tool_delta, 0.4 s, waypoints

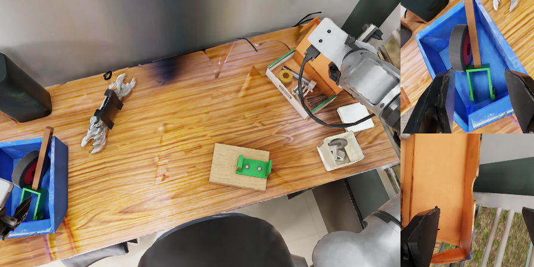R 294 554 360, 27 65 71, 52 -72 46, 77. L -322 570 76, 3 77 64, 90 25 -35, 46. Camera 698, 0 95 31, 100 0 0

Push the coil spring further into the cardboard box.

R543446472528497514499 L500500500500500500499
